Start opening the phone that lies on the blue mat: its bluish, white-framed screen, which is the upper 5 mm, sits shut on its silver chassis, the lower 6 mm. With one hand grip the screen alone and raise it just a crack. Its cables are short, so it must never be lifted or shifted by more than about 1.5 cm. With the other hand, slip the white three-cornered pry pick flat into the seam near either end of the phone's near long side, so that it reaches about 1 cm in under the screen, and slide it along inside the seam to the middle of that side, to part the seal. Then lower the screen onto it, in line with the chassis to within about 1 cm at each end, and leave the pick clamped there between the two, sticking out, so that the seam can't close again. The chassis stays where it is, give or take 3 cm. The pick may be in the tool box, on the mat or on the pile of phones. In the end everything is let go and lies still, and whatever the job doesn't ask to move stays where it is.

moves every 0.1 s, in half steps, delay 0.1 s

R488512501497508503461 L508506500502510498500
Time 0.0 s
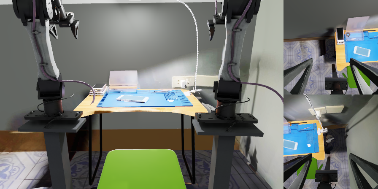C517 R588508481503589545600500493090 L410503494503588548600501494090

R476522501493516506461 L518514500502520498500
R456542503490526510479 L533524501503532495500
R444552506488532511500 L545528500505540495500
R452548506492534510500 L546520502509538494500
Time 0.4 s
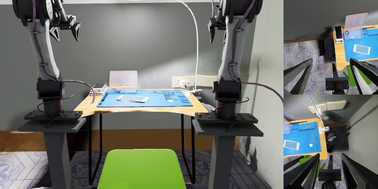C517 R581514481502592539599504487051 L412508494508589546599499484090

R453546508494538510500 L550518504511540494500
R453548510493540508500 L554518505513542493500
R449548511493538508500 L556520502511542494500
R448552513493540508500 L558520502511542494500
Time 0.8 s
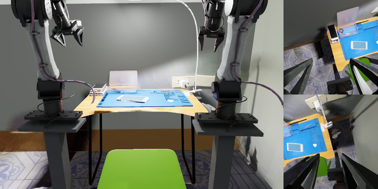C517 R571522481502594533596507474051 L418513495518588545595497468090

R448558513491542508500 L558518504510542492500
R450558513491540508500 L558518502510540492500
R448558513493540508500 L558520502512542491500
R446558514493540508500 L560522501510542492500
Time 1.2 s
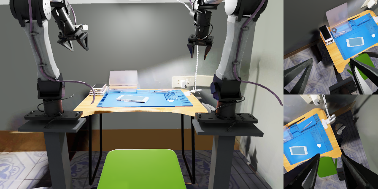C517 R562531482502596527590509458051 L426518495528586542587495451090

R445556512493538508500 L556522502510540492500
R443558512491538508500 L558520502510542492500
R443558510491538508500 L558526504510542490500
R445558510491536508500 L556528502508542490500
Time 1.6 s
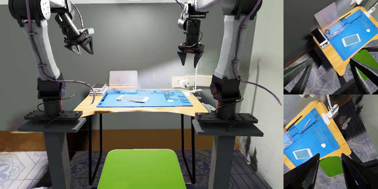C517 R552540484501598521583511445051 L433523495537584539577496436090

R444560508491538508500 L558530502506542490500
R441562509491538508500 L560530501506542490500
R440560507491536508500 L557528500506542489500
R444568504490534510500 L557530500506542489500
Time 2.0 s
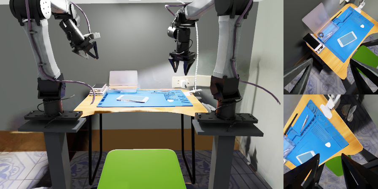C517 R542549485501599516573511432051 L440528496546583532564495423090

R447572501488536511500 L557530498506542489500
R453572500488534511500 L558530496506540489500
R457578499488532511500 L565534496506546489500
R463584498490530510500 L571538495507550486500
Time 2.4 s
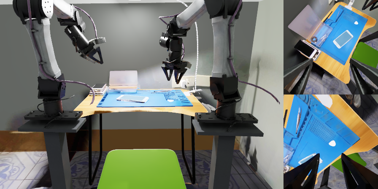C517 R535560486498599511561510421051 L447534496553581525549495413090

R472578496491524508500 L575544496507556486500
R477570497493518506500 L576546494507558486500
R484548499497512505500 L574546494507558484500
R487534499498506502500 L574544494507558484500
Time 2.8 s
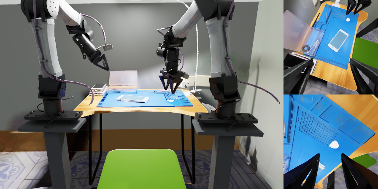C517 R531570486495600508552510415051 L457543497560579511524494403090

R492522493 L569544495509558484500
R494516491 L565542498510558481500
R497514488 L555544498510556481500
R501514485493500497500 L544542497508552482500
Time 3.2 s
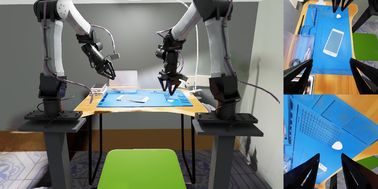C517 R530571487494599510550512414051 L465554497563577495498496400090

R501514485493500497500 L533530493507542484500
R501514484493500497500 L527522490507536484500
R502514483493500495500 L524516489503530485500
R502514483493500495500 L522516489501526485500
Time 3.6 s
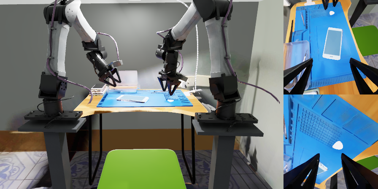C517 R530571487493599510550513414051 L468561497564576488480501402090

R504514483493500495500 L520512488497522488500
R502514483493500495500 L517506484496516489500
R502514483493500495500 L515504486496514489500
R502514483493498495500 L515504484494512489500
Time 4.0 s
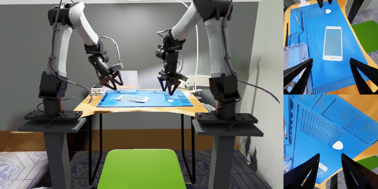C517 R530571487493599510550513414051 L469564498564575484473503404090

R502514483493498495500 L515506484492510491500
R502514483493498495500 L515504486492508491500
R504514483493498495500 L515502486492506491500
R502514483493498495500 L514498489494504491500
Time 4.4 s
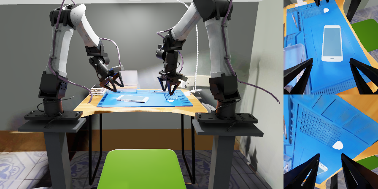C517 R530571487493599510550513414051 L470567497564575482470503405090

R502514483493498495500 L514496489494502491500
R504514483493498495500 L512494487492502491500
R502514483493498495500 L511494485490502492500
R502514483493498495500 L510494481490502492500
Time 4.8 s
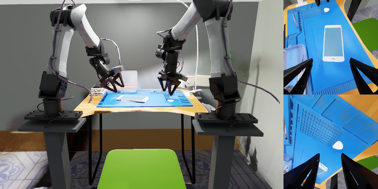C517 R530571487493599510550513414051 L470567498564575483470504405090

R504514483493498495500 L510494481490502492500
R504514483493498495500 L510494481490502492500
R502514483493498495500 L510494481488502492500
R502514483493498495500 L510494481488502492500
R502514483493498495500 L508496482489502494500
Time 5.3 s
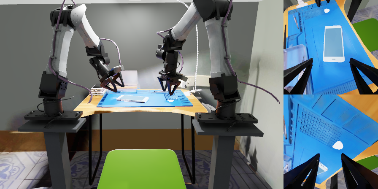C517 R530571487493599510550513414051 L470567498565574483470505405090

R504514483493498495500 L506498482491502496500
R502514483493498495500 L506498482491502496500
R505512485493500495500 L506498482491502496500
R503510485493500495500 L504498483489502496500
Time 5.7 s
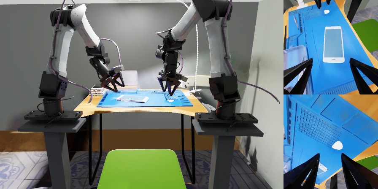C517 R530572487493599510550512414051 L471566498565574483470505405090

R503508487495500497500 L504498483489502496500
R503508487 L504498483491502496500
R504508489 L504498483491502496500
R504508489 L504498483491502496500
R502506489 L504498483491502496500
R502506489 L504498483491502496500
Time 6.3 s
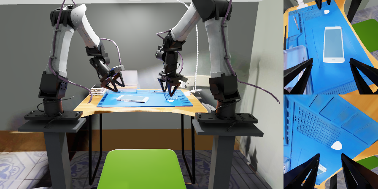C517 R530573487494599509550511414051 L471566498566573483470505405090

R502506489 L503500485491502496500
R502506489 L501502487491502498500
R502506489 L500502492494502499500
R502506489 L501500494
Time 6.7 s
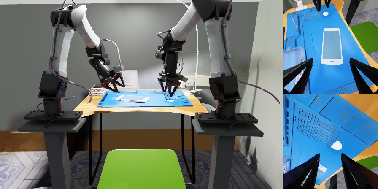C517 R530573486494599509550511414051 L471567496567572480469502405090

R502504491
R503504493
R503502495
R503502497
hold
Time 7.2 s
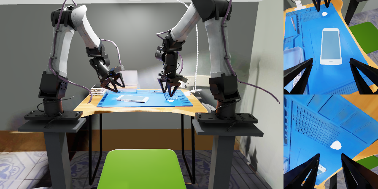C517 R530573486494599509550511414051 L471567496566572479469501405090

hold
L501498504
L501498504
L501498504
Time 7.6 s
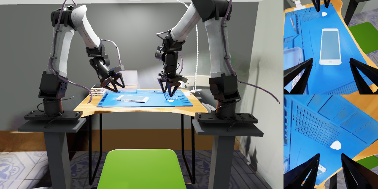C517 R530573486494599509550511414051 L471566496566572479468501405090

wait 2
R502506502497498497500
R503512503495496497500
R504516501495496495500
R502512502495498497500
R501504504
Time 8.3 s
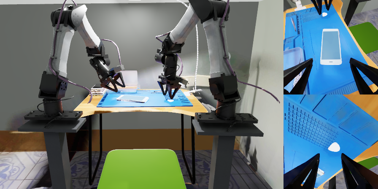C517 R530576485496600505550506414051 L471566496566572479468501405090

R501504504498498498500
R503506503498498498500
R503506503
R501506504498498498500
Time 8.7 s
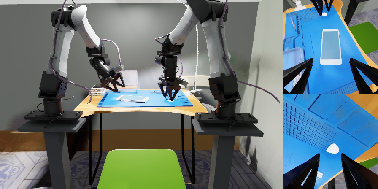C517 R531578484497600503551504414051 L471566496566572479468501405090

R503506503
R503506503498498498500
R501504504
R501504504498498498500
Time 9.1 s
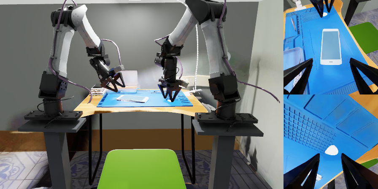C517 R531580483498600501551502414051 L471566496566572479468501405090

R501504504
R501504504
R501502506500498498500
R501502506
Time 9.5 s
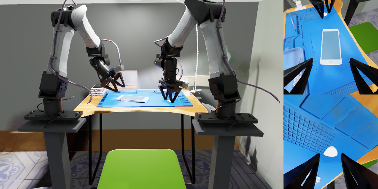C517 R531581483499600500551501414051 L471566496566572479468501405090

R500500500500500500500
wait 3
R500502500500500500460
R500504500500500500460
R500502500500500500468
R500502500500500500470
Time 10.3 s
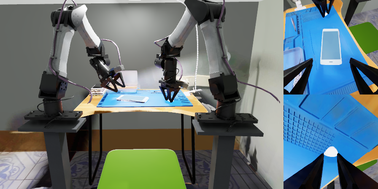C517 R531581483499600500551501414031 L471566496566572479468501405090

R500502500500500500470
R500502500500500500470
R499478504502500502490 L500506502
R496454509507500505490 L502510502
R495426507507500505490 L505518503
R495398507509500504490 L507524503502498500500
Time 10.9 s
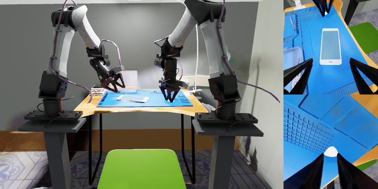C517 R532579482499600500551500414031 L471567496566572478468500405090

R484384501509490504490 L507526503
R475386489507480503490 L506526501
R459414464502466500490 L503526497
R449440446497456497490 L501526496
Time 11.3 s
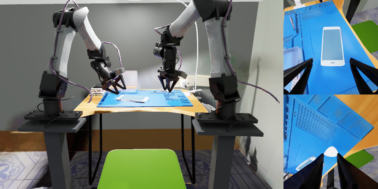C517 R527565482497600503556505418031 L472570497567572479468503405090

R442464439497450497490 L501526494
R438476440500450498490 L499524494
R457478464502464502490 L499518494
R456482467502464502490 L499516494
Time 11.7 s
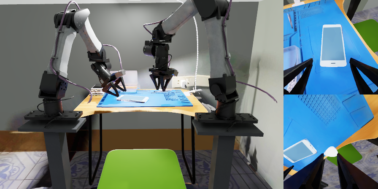C517 R518564471499600500575500434031 L473573497567572480468503405090

R451488464502462500490 L499516494
R459488470502468500490 L498516492
R450494470502466500490 L498516490
R452498478502468500490 L498514490
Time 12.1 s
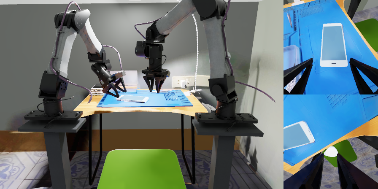C517 R512565465500600499585500448031 L473574497567572480468503405090

R453498482502470500490 L498514492
R452502488502470502490 L498514492
R457502501503476503490 L498514492
R461504508505480503490 L498512490
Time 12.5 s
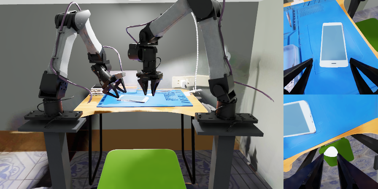C517 R506567461502600497592497460031 L473575497567572480468503405090

R463500510505484505490 L498510490
R468498511505486505490 L498510490
R471496517505490505490 L498510490
R472498520505490505490 L498510490
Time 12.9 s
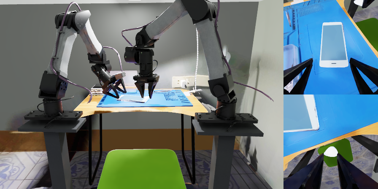C517 R503570461502600497594497465031 L473575497567572480468504405090

R472498520505490505490 L498510490
R477494517505492505490 L498510490
R477494517505494505490 L498510490
R477492517505496505490 L498510492
